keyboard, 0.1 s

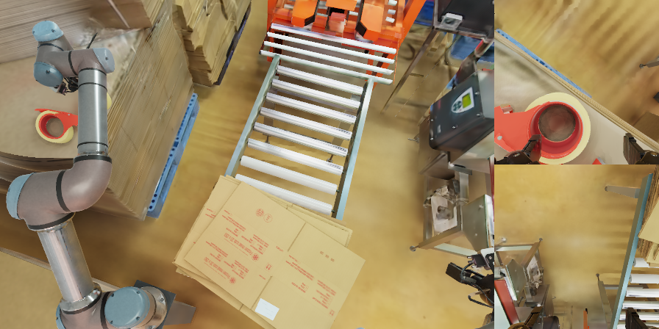R 575 858 113, 15 88 45, -94 0 33, 88. L -606 980 785, 0 100 0, 39 1 -92, 88. Camera 2126, 0 90 44, 100 0 0

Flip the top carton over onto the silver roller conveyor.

L> d1 f1
